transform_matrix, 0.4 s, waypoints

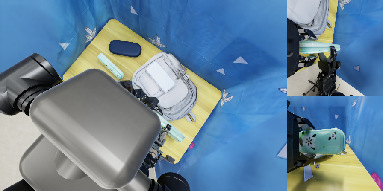R 163 -206 113, 97 6 -25, -25 -6 -97, 79. L 161 -132 121, -15 -90 -41, -97 5 24, 59. Camera 138 -40 893, 10 8 -99, 64 -77 0
right matrix: 0.076 -0.247 0.966 0.163 -0.996 -0.062 0.063 -0.206 0.044 -0.967 -0.250 0.113; gripper: 0.079
left matrix: 0.197 -0.969 -0.149 0.161 -0.430 0.051 -0.901 -0.132 0.881 0.242 -0.407 0.121; gripper: 0.059

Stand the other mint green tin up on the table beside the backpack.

right matrix: 0.072 -0.251 0.965 0.162 -0.997 -0.057 0.060 -0.206 0.040 -0.966 -0.254 0.113; gripper: 0.072
left matrix: 0.192 -0.968 -0.159 0.160 -0.445 0.058 -0.893 -0.130 0.874 0.243 -0.420 0.120; gripper: 0.039
